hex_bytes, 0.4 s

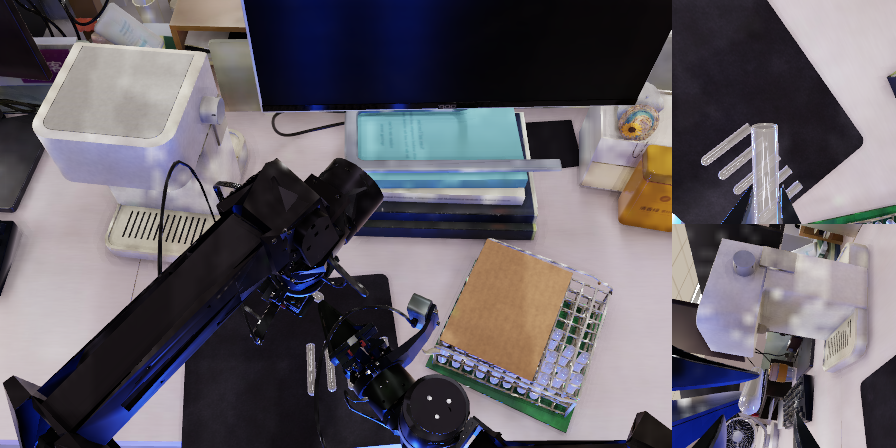R -34 700 328, -59 -1 81, 18 97 13, 31. L -70 684 361, -12 95 28, 54 -18 83, 10. Camera 866, -3 84 55, 100 4 0

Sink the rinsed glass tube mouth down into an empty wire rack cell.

7EB81082081C853853A36801806807808802800F33
